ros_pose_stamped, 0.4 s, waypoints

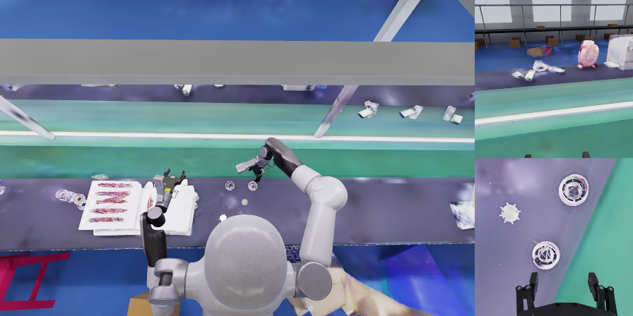R 501 -94 113, -10 24 -97, 93 38 0, 68. L 467 321 228, 95 -13 -28, -13 -99 0, 69. Camera 54 23 1224, 45 -2 -89, 0 -100 2
right_pose: {position: {x: 0.5014, y: -0.0937, z: 0.1133}, orientation: {x: -0.553, y: -0.823, z: -0.070, w: 0.109}}
right_gripper: {position: 0.0684}
left_pose: {position: {x: 0.4669, y: 0.3205, z: 0.2279}, orientation: {x: 0.799, y: -0.054, z: 0.597, w: 0.039}}
left_gripper: {position: 0.0694}

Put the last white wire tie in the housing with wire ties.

finished: true
